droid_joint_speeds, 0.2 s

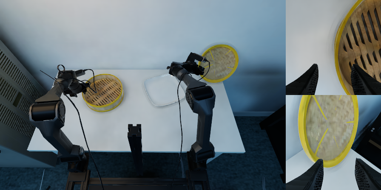R joints 13 118 -88 -71 66 93, 489 -373 182, 43 -78 -45, -79 -57 24, 41. L joints 7 97 -66 2 50 -18, 360 342 119, 22 10 -97, 39 -92 -1, 42. Camera -194 -36 920, 55 1 -83, -1 -100 -1

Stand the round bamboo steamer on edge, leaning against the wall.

[0.00, -0.01, 0.01, 0.02, -0.02, -0.04, 0.58, 0.01, 0.01, -0.01, -0.01, 0.01, 0.02, 0.58]
